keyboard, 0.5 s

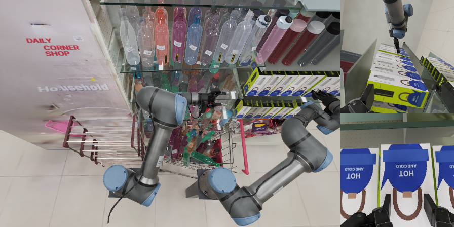R 1033 993 693, 1 45 89, -100 -1 1, 45. L 349 921 583, 99 9 5, -7 96 -28, 87. Camera 1081, 1 89 46, 100 -1 0

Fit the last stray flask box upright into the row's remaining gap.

R> w6 L> x1
